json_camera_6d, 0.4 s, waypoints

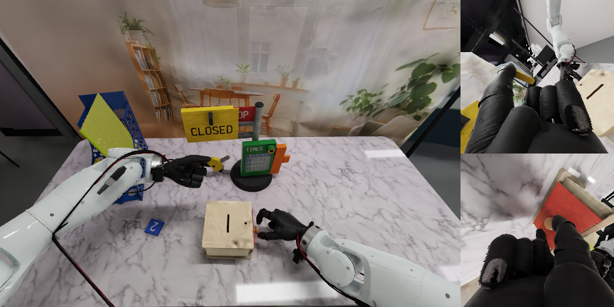R 99 245 653, -94 26 23, -3 61 -79, 33, tips 15 -116 200, 17 -160 198, -3 -121 122, 12 -123 89, 27 -118 103. L -42 36 534, 82 -31 -48, 57 55 61, 41, tips -19 109 220, -23 160 202, -22 118 121, -8 119 114, 8 117 107. Camera 704, 0 -68 -73
{"right": {"position": [0.099, 0.245, 0.653], "rotation": [0.346, 0.751, 0.562, -0.027, 0.607, -0.795], "gripper": 0.033, "thumb": [0.015, -0.116, 0.200], "index": [0.017, -0.160, 0.198], "middle": [-0.003, -0.121, 0.122], "ring": [0.012, -0.123, 0.089], "little": [0.027, -0.118, 0.103]}, "left": {"position": [-0.042, 0.036, 0.534], "rotation": [-0.072, 0.775, -0.627, 0.568, 0.549, 0.613], "gripper": 0.041, "thumb": [-0.019, 0.109, 0.220], "index": [-0.023, 0.160, 0.202], "middle": [-0.022, 0.118, 0.121], "ring": [-0.008, 0.119, 0.114], "little": [0.008, 0.117, 0.107]}}

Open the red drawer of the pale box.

{"right": {"position": [0.086, 0.250, 0.655], "rotation": [0.343, 0.754, 0.560, -0.026, 0.603, -0.797], "gripper": 0.029, "thumb": [0.015, -0.116, 0.199], "index": [0.018, -0.160, 0.198], "middle": [-0.003, -0.121, 0.122], "ring": [0.012, -0.123, 0.089], "little": [0.027, -0.118, 0.103]}, "left": {"position": [-0.038, 0.057, 0.534], "rotation": [-0.212, 0.882, -0.421, 0.482, 0.469, 0.740], "gripper": 0.000, "thumb": [-0.020, 0.109, 0.220], "index": [-0.024, 0.160, 0.203], "middle": [-0.022, 0.118, 0.121], "ring": [-0.008, 0.119, 0.114], "little": [0.008, 0.117, 0.107]}}
